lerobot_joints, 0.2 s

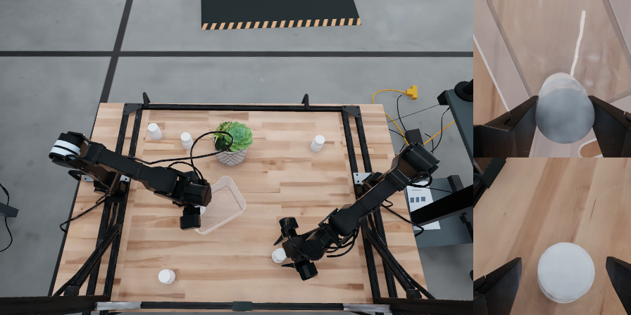R joints 40 97 47 -1 13 16, -227 -125 66, -22 65 -73, 95 32 0, 63. L joints -12 93 56 -41 -3 -21, -69 155 70, 3 -26 -97, -99 -12 1, 36. Camera -339 25 1046, 42 -1 -91, 1 -100 1
{"right_j1.pos": 39.6, "right_j2.pos": 96.7, "right_j3.pos": 47.3, "right_j4.pos": -0.8, "right_j5.pos": 12.6, "right_j6.pos": 16.1, "right_grip.pos": 79, "left_j1.pos": -12.4, "left_j2.pos": 92.5, "left_j3.pos": 56.4, "left_j4.pos": -41.3, "left_j5.pos": -2.8, "left_j6.pos": -20.8, "left_grip.pos": 46}

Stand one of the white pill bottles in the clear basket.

{"right_j1.pos": 39.6, "right_j2.pos": 97.3, "right_j3.pos": 47.4, "right_j4.pos": -0.4, "right_j5.pos": 12.7, "right_j6.pos": 16.1, "right_grip.pos": 77, "left_j1.pos": -12.3, "left_j2.pos": 92.8, "left_j3.pos": 55.9, "left_j4.pos": -40.6, "left_j5.pos": -3.0, "left_j6.pos": -20.9, "left_grip.pos": 32}
